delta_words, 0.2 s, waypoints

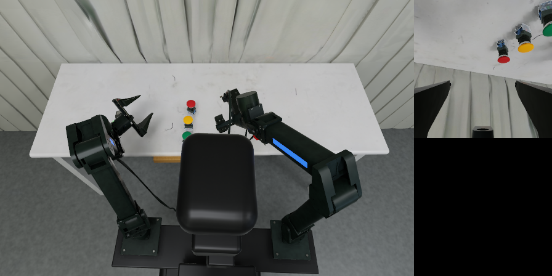R 97 761 513, -31 72 63, -90 0 -44, 83. L -224 774 560, 66 -1 75, 44 81 -38, 83. Camera 974, 1 88 48, 100 -2 0

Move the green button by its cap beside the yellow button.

done
